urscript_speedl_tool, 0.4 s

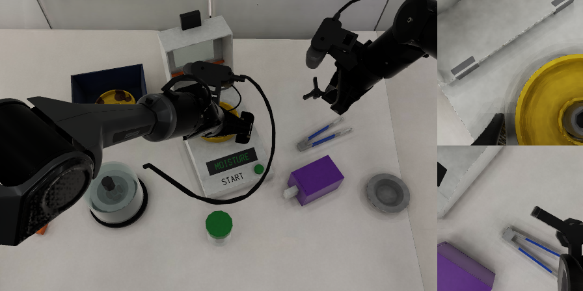R 191 572 417, -29 94 16, 49 0 87, 6. L -9 651 412, 13 87 48, 97 0 -25, 96. Camera 713, 0 87 49, 100 0 0

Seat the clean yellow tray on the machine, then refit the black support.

speedl(in_tool([0.065, -0.040, 0.031, 0.05, 0.01, -0.15]), a=5) # right
rq_move(255) # right
speedl(in_tool([0.012, -0.030, -0.059, 0.02, 0.00, -0.05]), a=5) # left
rq_move(8) # left
